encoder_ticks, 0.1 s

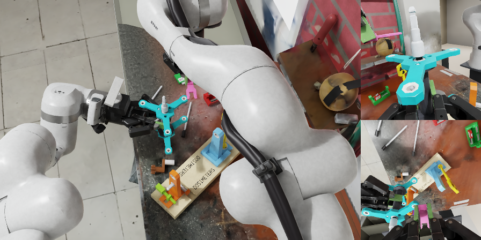R joints 21 31 -18 -69 12 85 13, 634 -126 319, -24 2 -97, -14 -99 1, 16. L joints 16 59 -26 -74 -54 79 129, 581 -45 219, -50 -87 0, -87 50 0, 23. Camera 2 62 1208, 50 -13 -86, -25 -97 0
2283,2398,1838,1261,2179,3011,2192,16,2227,2716,1756,1203,1432,2942,3516,23

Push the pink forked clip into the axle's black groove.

2274,2451,1850,1350,2196,2976,2208,0,2227,2716,1756,1203,1432,2942,3516,0
